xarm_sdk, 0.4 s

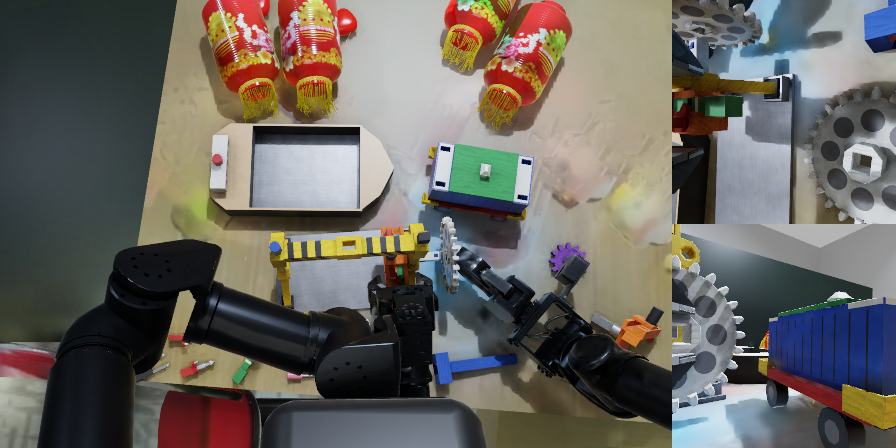R 360 -187 76, 66 75 0, 2 -1 -100, 30. L 315 -78 120, 51 0 -86, -6 100 -3, 55. Camera 155 20 1162, 24 0 -97, 0 -100 0
right.set_servo_cartesian([360.2, -186.5, 76.3, -89.9, -1.1, -41.5])
right.set_gripper_position(238)
left.set_servo_cartesian([315.0, -77.9, 120.1, -177.9, 30.6, -175.4])
left.set_gripper_position(436)

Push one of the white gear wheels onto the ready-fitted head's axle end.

right.set_servo_cartesian([360.4, -186.8, 76.5, -89.9, -1.2, -41.5])
right.set_gripper_position(0)
left.set_servo_cartesian([317.5, -77.4, 111.7, -178.1, 30.4, -175.6])
left.set_gripper_position(448)
